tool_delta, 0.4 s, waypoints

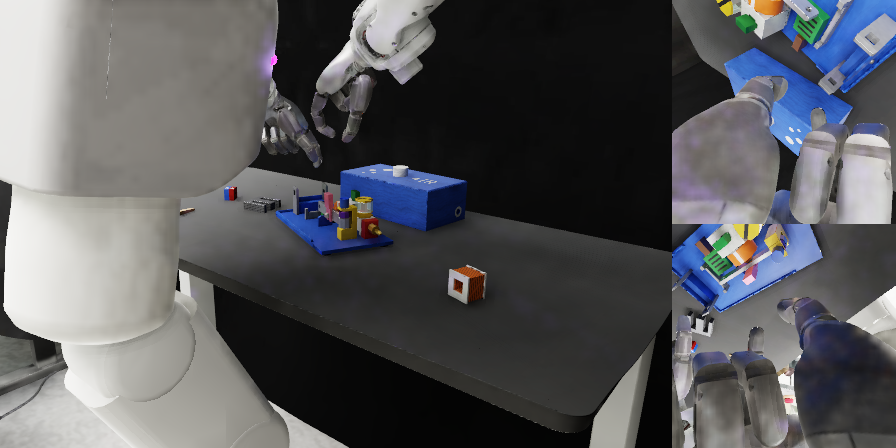R 7 145 986, 5 98 17, 64 10 -76, 27, tips -42 -81 195, -38 -115 195, -19 -80 97, 0 -82 92, 20 -87 81. L -47 224 1162, 45 80 -39, 8 40 91, 37, tips -45 78 197, -43 122 198, -17 78 100, 1 80 93, 21 82 84. Camera 347, 0 30 95, 100 0 0

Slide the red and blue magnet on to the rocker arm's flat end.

R500500500500500500502t500500500i500500500m500500500l500500500 L565531453479508451502t500500500i500499500r500500500
